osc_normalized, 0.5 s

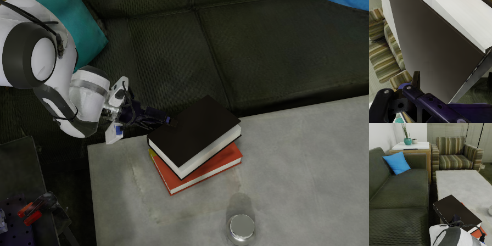R 536 324 83, 78 -45 -44, -20 49 -85, 89. Camera 315 -312 1093, 21 52 -83, 92 -38 0

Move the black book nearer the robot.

[0.107, -0.077, -0.023, -0.019, -0.037, 0.002, -1.00]
